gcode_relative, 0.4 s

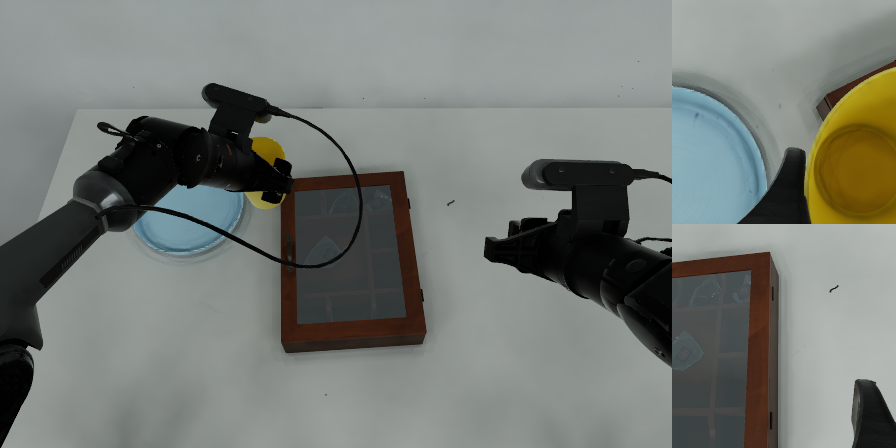R 272 -181 235, 66 15 -74, 7 -99 -14, 20. L 405 137 153, 47 -20 -86, -37 -93 1, 71. Camera -3 -5 740, 49 5 -87, 3 -100 -4

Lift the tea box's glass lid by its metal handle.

T1 G91 G1 X16.8 Y41.3 Z-8.2 A-0.9 B3.8 C0.6 S19.6
T2 G91 G1 X8.4 Y29.9 Z-1.3 A0.1 B0.2 C4.1 S65.9
